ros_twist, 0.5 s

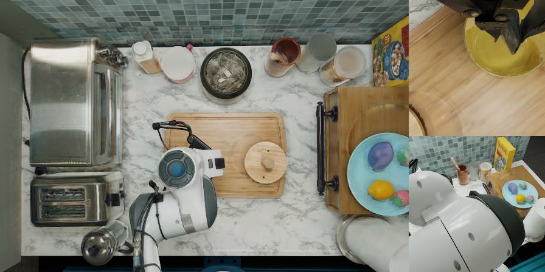R 457 90 141, -2 -3 -100, 64 77 -4, 20. Camera 507 22 1051, 4 4 -100, -1 -100 -4

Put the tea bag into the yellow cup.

twist: {linear: {x: -0.001, y: 0.000, z: -0.001}, angular: {x: -0.01, y: 0.00, z: 0.00}}
gripper: {position: 0.000}
